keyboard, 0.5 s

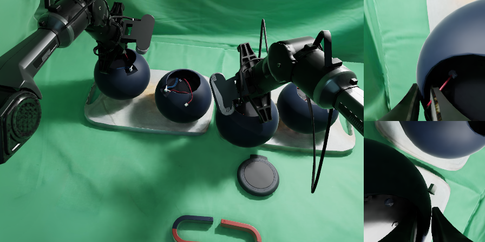R 132 490 456, -16 85 50, -27 -52 81, 13. L -147 484 591, 12 85 51, -20 52 -83, 10. Camera 615, 0 80 60, 100 0 0

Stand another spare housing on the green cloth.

R> d26 s53 e1 x13 L> a65 f2 s2 q7 x10
